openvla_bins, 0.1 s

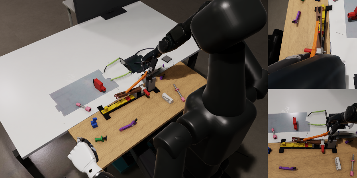R 64 -79 1319, -30 93 23, -65 -38 66, 9, tips -30 92 168, -32 128 174, -33 99 117, -52 101 114, -69 103 109. L -191 208 1017, -13 -31 94, -73 -62 -30, 15, tips -7 92 172, -7 131 183, 6 98 122, 25 101 123, 44 103 122. Camera 1054, 0 -68 -74

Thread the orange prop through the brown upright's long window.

128 128 128 128 128 128 0 128 128 128 128 128 128 128 128 128 128 128 128 128 128 128 128 128 128 128 128 128 0 128 128 128 128 128 128 128 128 128 128 128 128 128 128 128
